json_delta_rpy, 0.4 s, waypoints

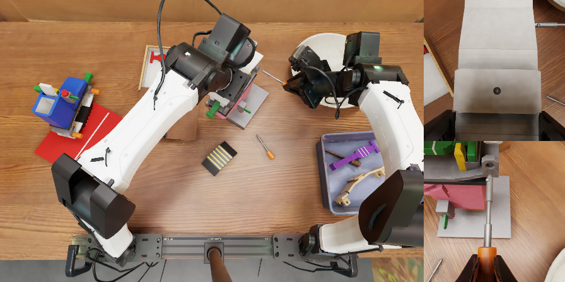R 405 -186 191, 39 56 -73, 82 -58 0, 13. L 395 -28 237, 43 -30 -85, -57 -82 0, 56. Camera 55 23 816, 30 -1 -95, 0 -100 1

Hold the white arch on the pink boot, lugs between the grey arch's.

{"right": {"position": {"x": 0.1, "y": -0.1, "z": 0.1}, "grip": 0.00}, "left": {"position": {"x": -1.8, "y": 0.2, "z": -3.7}, "rotation": {"roll": 0.2, "pitch": 0.3, "yaw": -0.2}, "grip": 0.15}}
